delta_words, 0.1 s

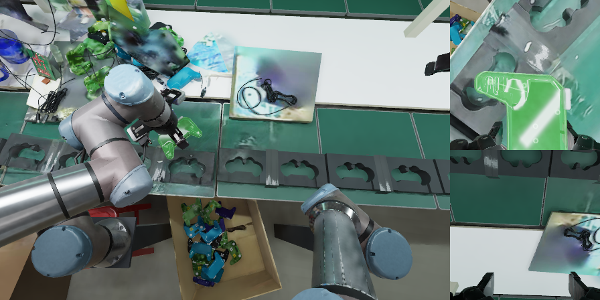R 464 327 292, 1 87 50, -100 0 1, 88. L -153 612 267, 10 99 9, -59 -2 81, 73. Camera 1507, 0 94 33, 100 -1 0

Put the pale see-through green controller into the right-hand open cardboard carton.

L right 59 down 8 near 94 tipnear 2 cw 4 tipleft 1 close 39
